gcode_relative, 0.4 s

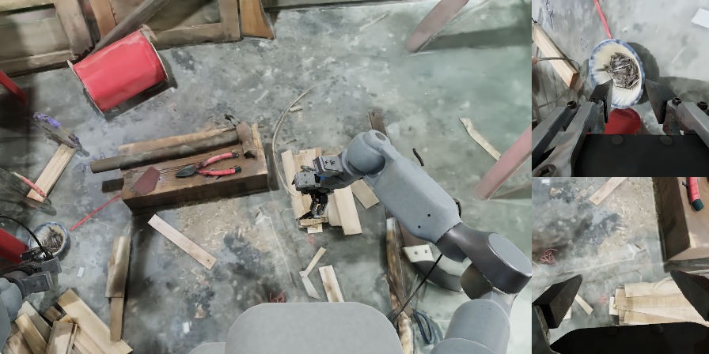R 480 -53 197, -9 50 -86, 99 16 0, 101. L 373 648 71, 56 6 -82, -80 -20 -56, 38. Camera 51 42 1441, 37 -1 -93, -1 -100 1

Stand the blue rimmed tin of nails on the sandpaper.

T1 G91 G1 X0.0 Y0.0 Z0.0 A0.0 B0.0 C0.0 S101.2
T2 G91 G1 X-10.4 Y13.8 Z-5.3 A3.3 B-0.2 C-1.3 S34.0
